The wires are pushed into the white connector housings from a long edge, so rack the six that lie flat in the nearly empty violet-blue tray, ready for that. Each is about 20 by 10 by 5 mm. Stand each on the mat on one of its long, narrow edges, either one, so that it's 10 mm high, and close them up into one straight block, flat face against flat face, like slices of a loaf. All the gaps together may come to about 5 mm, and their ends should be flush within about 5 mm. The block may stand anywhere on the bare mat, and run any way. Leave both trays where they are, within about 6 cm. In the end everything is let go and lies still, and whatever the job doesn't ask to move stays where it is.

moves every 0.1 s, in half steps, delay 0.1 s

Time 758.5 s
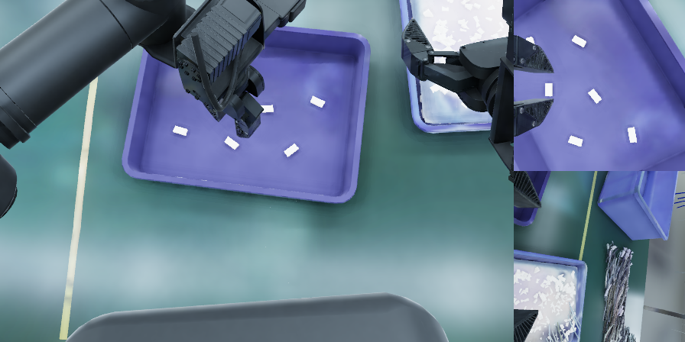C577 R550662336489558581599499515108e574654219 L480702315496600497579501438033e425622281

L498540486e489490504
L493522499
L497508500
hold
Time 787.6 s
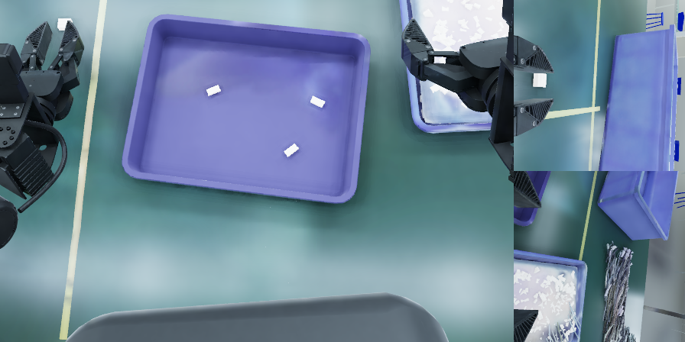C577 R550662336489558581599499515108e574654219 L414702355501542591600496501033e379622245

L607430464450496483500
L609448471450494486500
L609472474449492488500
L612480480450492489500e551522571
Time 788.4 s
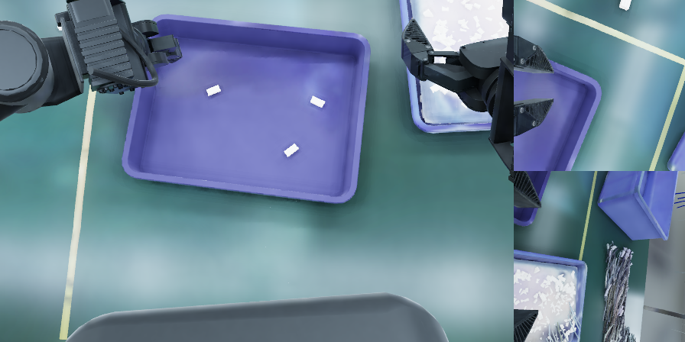C577 R550662336489558581599499515108e574654219 L456696338503595531596489525033e390617265

L568554484453486499500
L550550488459488501500
L522534497475492503500
L510520500488496503500
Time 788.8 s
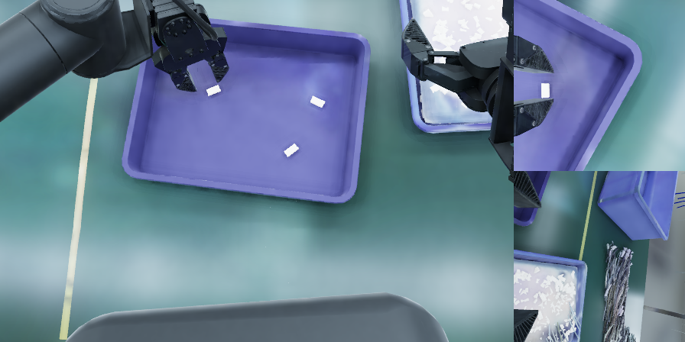C577 R550662336489558581599499515108e574654219 L469707334503600499593498535033e410621276

L499508502
Le502488507
Le498488506
L495498504
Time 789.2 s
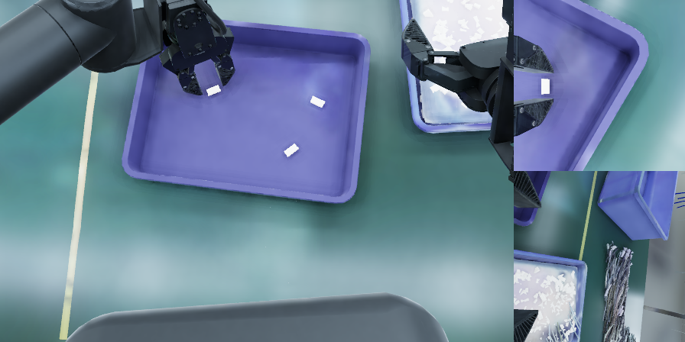C577 R550662336489558581599499515108e574654219 L470708334502600495593500537033e414621278

L496500502
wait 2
L500506503
L500512503
L502512501
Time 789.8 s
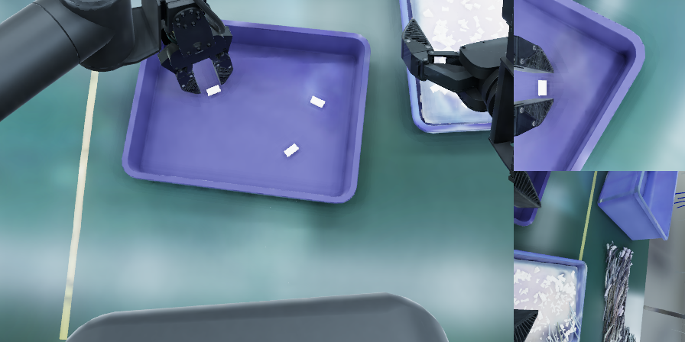C577 R550662336489558581599499515108e574654219 L469709334502600495593500537033e414620279

L503512500
L504514498
L502514497e502490507
L501512496e499488507
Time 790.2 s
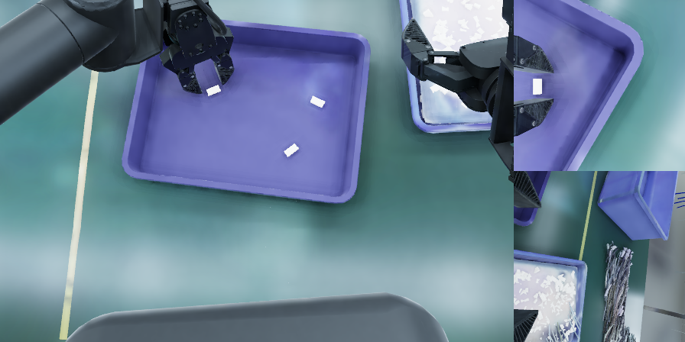C577 R550662336489558581599499515108e574654219 L470711334502600495593500537033e415620279

L498504499
L501504498
L502506497
L502506497
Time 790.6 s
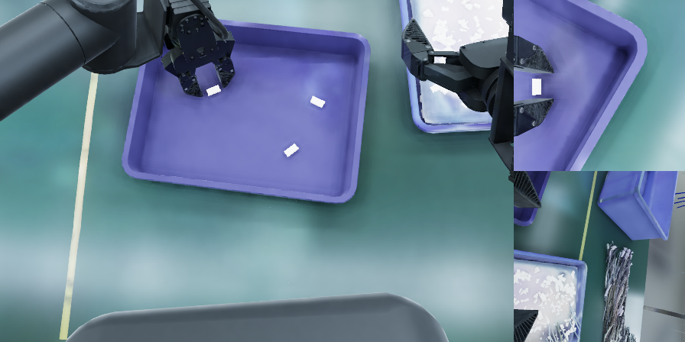C577 R550662336489558581599499515108e574654219 L470712334502600495593500537033e415619280

L500500500
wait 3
L501500498500500500466
L501500498500500500466
L501502498500500500476
L501502498500500500482
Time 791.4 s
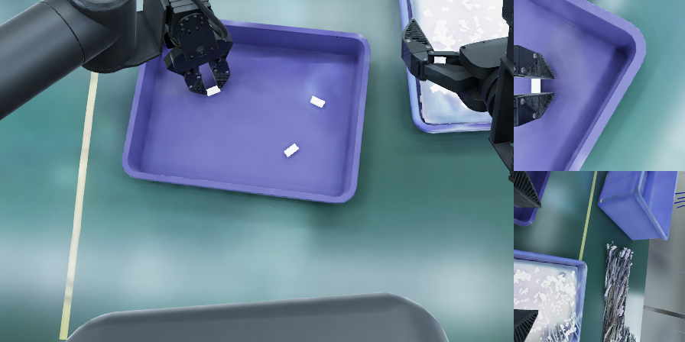C577 R550662336489558581599499515108e574654219 L470712334502600496593500537019e415619280

L501502498500500500482
L501502498500500500482
L498490499503500500490
L494476501506502499490
L471444508526508500490
L452416516544512502490
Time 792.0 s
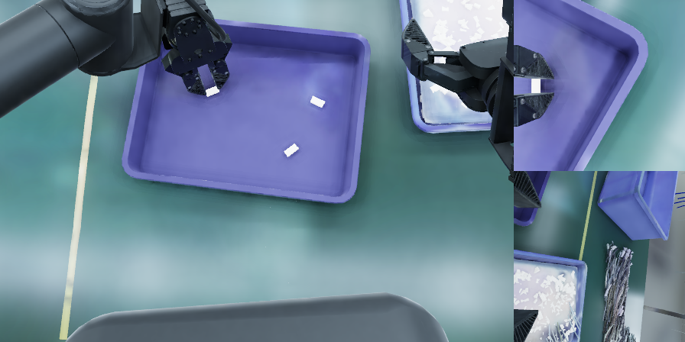C577 R550662336489558581599499515108e574654219 L467708335501600503594498534019e407617276

L427412519556516500490
L411420520563518501490
L389448515563516506490
L389474512562516508490
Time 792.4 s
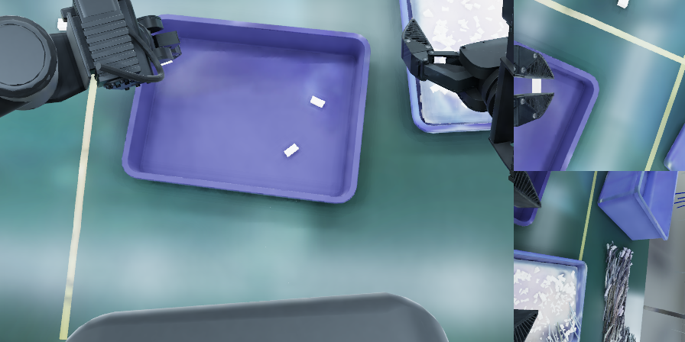C577 R550662336489558581599499515108e574654219 L452693341502591542597488522019e386612264

L385510511561516510490
L382532512560512511490
L384560509557508514490
L385576514558508517490
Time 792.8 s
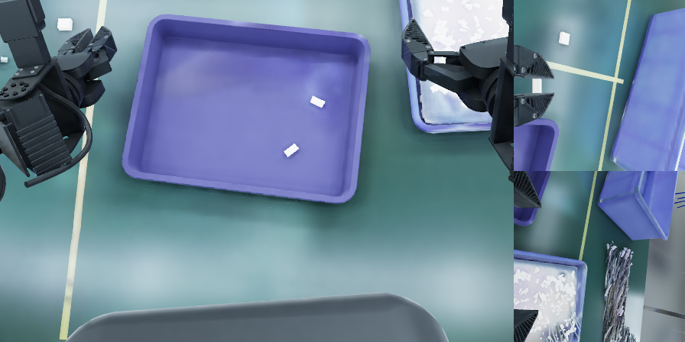C577 R550662336489558581599499515108e574654219 L429692347504561580599488504019e374612246

L405578507550506517490
L422568505548502517490e562606482
L456548504530502511490e554584486
L471538498513498505490
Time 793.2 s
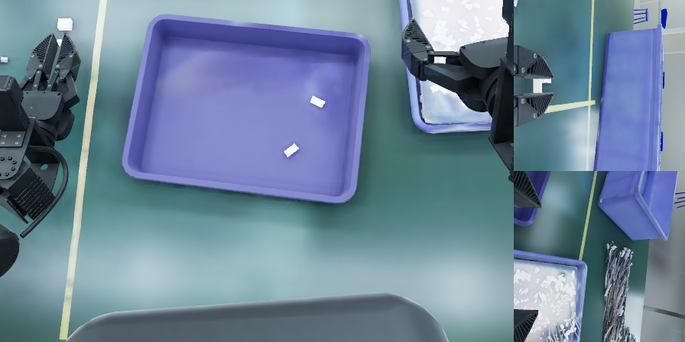C577 R550662336489558581599499515108e574654219 L413704350504528596600498497019e381627242

L486508505509498502490
hold
L499496502
L500494503
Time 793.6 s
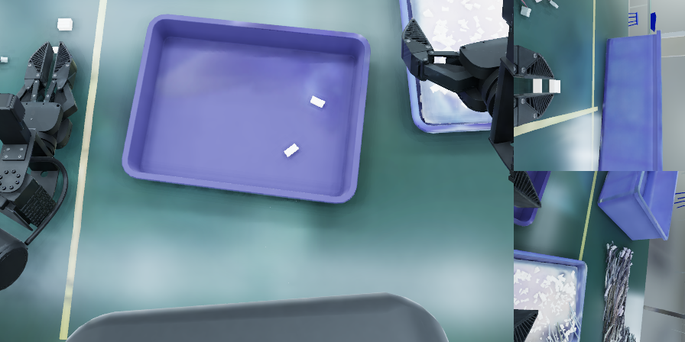C577 R550662336489558581599499515108e574654219 L410707350503524597600500497019e385633241

L502496501
hold
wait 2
L501504516
L501508528
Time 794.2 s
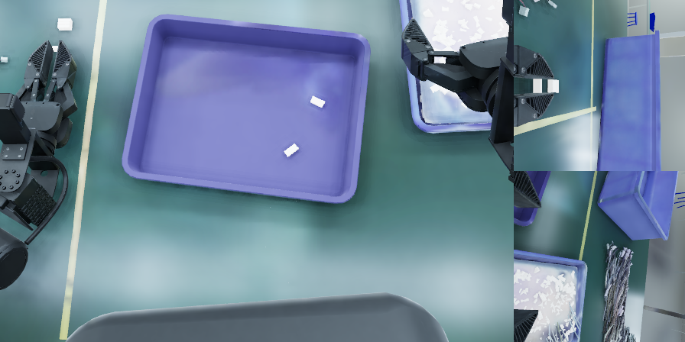C577 R550662336489558581599499515108e574654219 L411707351503523597600500497019e385633241

L500506526
L500504523
L498506522
L498504522
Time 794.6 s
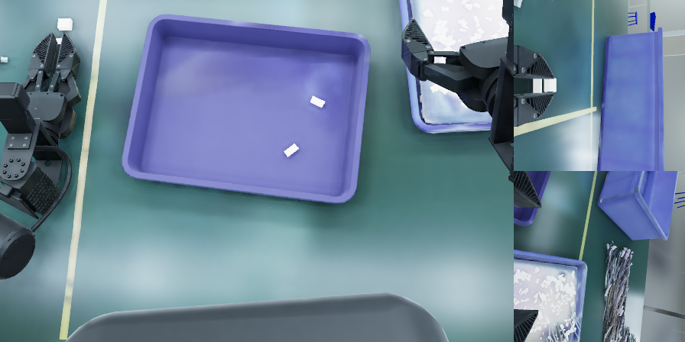C577 R550662336489558581599499515108e574654219 L411709355503523597600500497019e388635243

L498502516
L499502514
L499502514
L499502514
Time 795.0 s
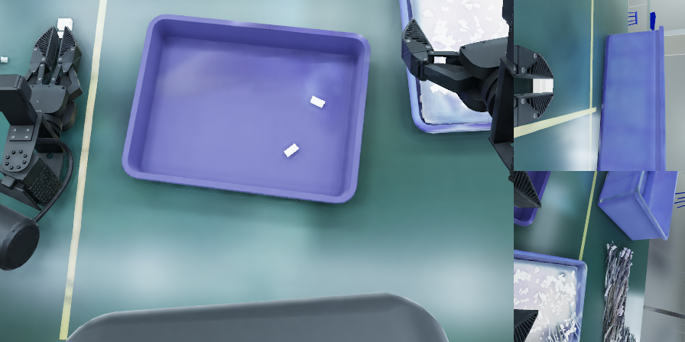C577 R550662336489558581599499515108e574654219 L411709358503523597600500497019e390636245

L499502512
L498502509
L498502506
L499502504
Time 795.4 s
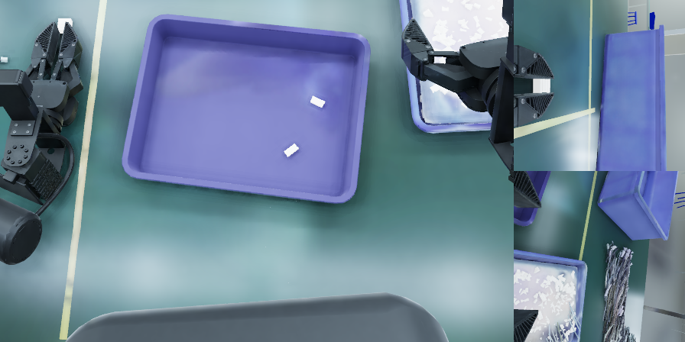C577 R550662336489558581599499515108e574654219 L411710360503523597600500497019e392637246

hold
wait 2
L499502502498500499515
L500502500498500499515
L498502499499500502513
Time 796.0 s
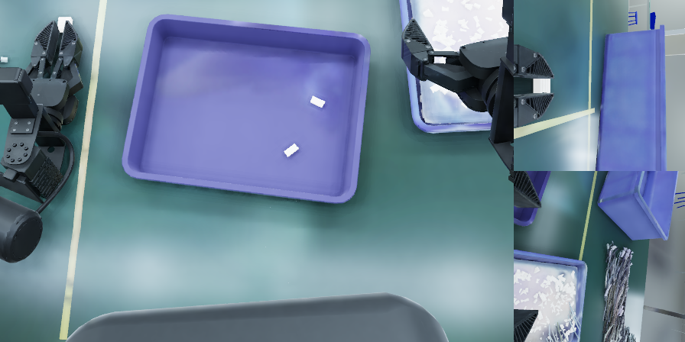C577 R550662336489558581599499515108e574654219 L411710360503523597600500497024e392637246

L498498499500500500506
hold
hold
hold
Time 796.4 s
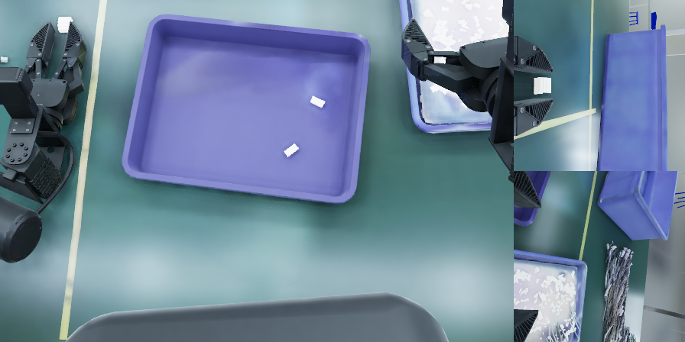C577 R550662336489558581599499515108e574654219 L411710360503524597600500497033e391636246

hold
L502488497
L505476491496500499500
L518446476487500495500
L535418464480498490500
L564412454469496484500
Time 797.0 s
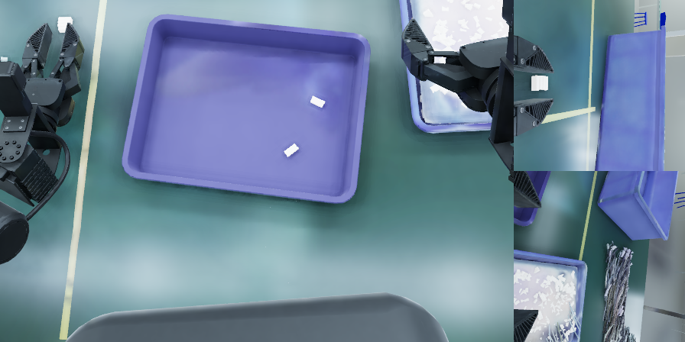C577 R550662336489558581599499515108e574654219 L413703356502530595600497499033e383628244

L585424447462496480500
L607442444458496480500
L617460444458492480500
L630476444459492481500e519514528
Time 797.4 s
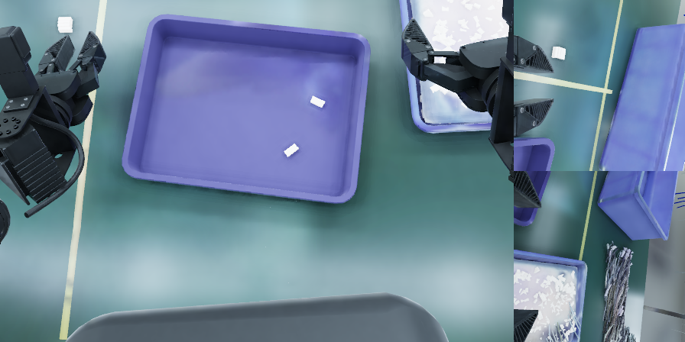C577 R550662336489558581599499515108e574654219 L428693344502558582599486508033e374615243

L631486445458490482500e536534538
L633492444457488484500
L631492442457486484500
L630492447458484485500
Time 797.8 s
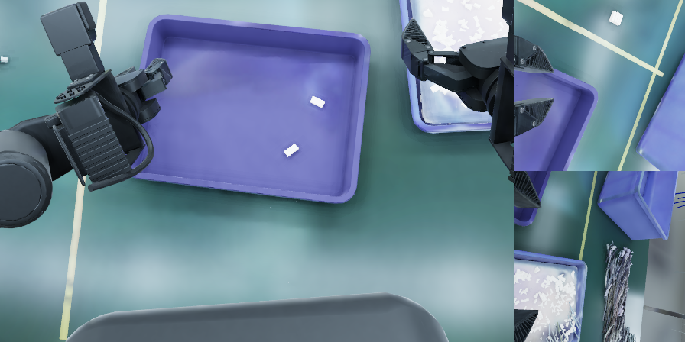C577 R550662336489558581599499515108e574654219 L454692331502581558595480524033e381620251

L627494447459484488500
L626510446456482491500
L623524446456482491500
L608546452457480494500
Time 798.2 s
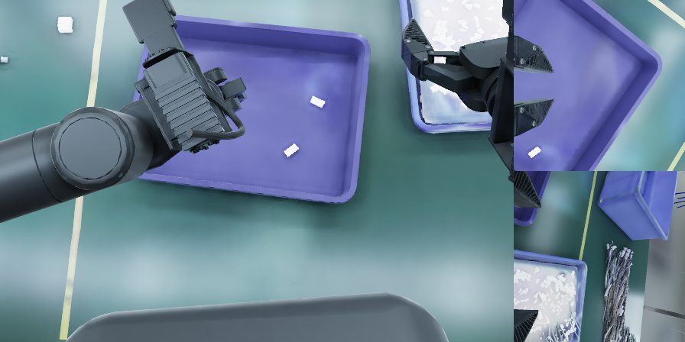C577 R550662336489558581599499515108e574654219 L479694318503595530589484542033e399630263

L592560457457480497500
L567560466463482499500e581508530
L550550475470486499500e563494529
L523532493485492503500
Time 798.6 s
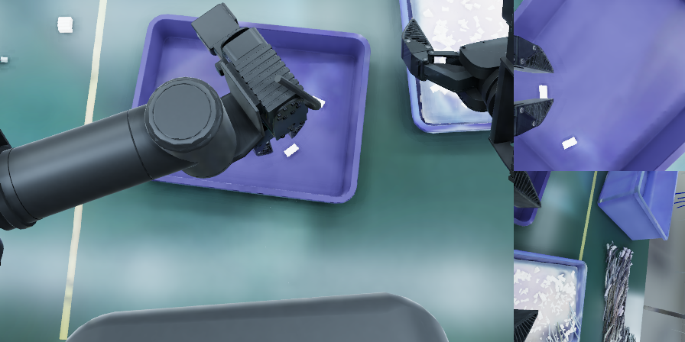C577 R550662336489558581599499515108e574654219 L496705309504600501582496557033e418635268

L512520497493496502500
L506510499
L504504498e501488511
Le499488512
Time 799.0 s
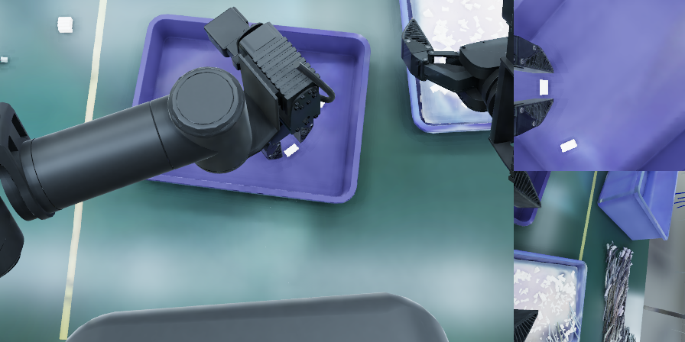C577 R550662336489558581599499515108e574654219 L499708309503600496581500559033e422635271

L498498503
hold
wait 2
L499506502
L499512502
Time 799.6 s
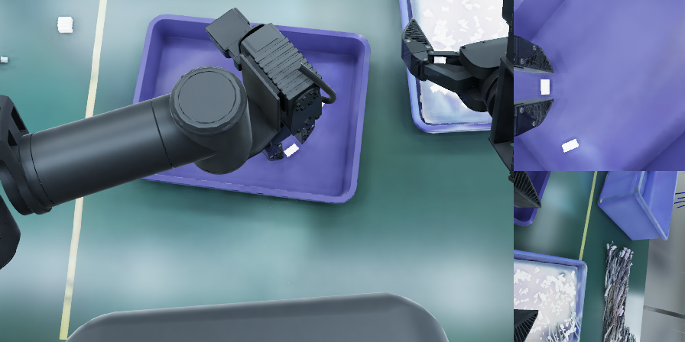C577 R550662336489558581599499515108e574654219 L499708309503600496581500559033e422633272

L499512502
L500514500e500476520
L503514500498498499500e500472526
L494510508
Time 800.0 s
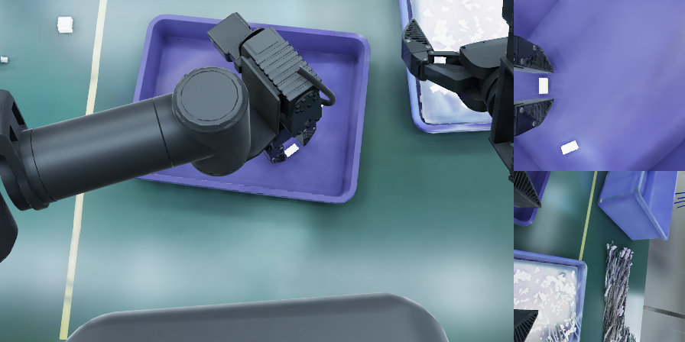C577 R550662336489558581599499515108e574654219 L500711308504600495580499559033e422632273

L495508504
L498506499
L502506497e502480517
L502506497e502476520
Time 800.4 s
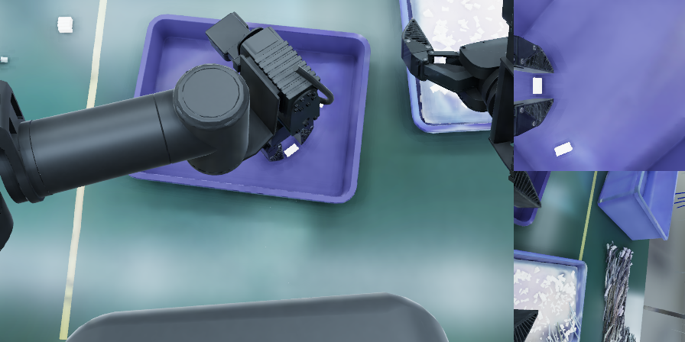C577 R550662336489558581599499515108e574654219 L499712309504600495580500560033e422630275

L500500500500500500500
hold
hold
hold
